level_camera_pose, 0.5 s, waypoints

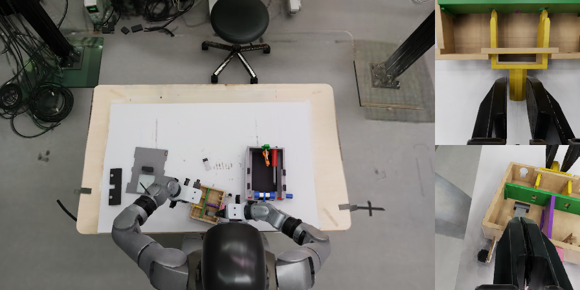R 12 1073 95, -88 48 0, -1 -3 100, 0. L -91 1098 151, 36 93 -11, -27 -1 -96, 14. Camera 1115, 1 95 31, 100 -1 0
R503768274412548500499497600000 L477774288536593489473499404014

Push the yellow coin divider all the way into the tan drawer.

R505771273415552500500500600000 L480774287536593490474500404000
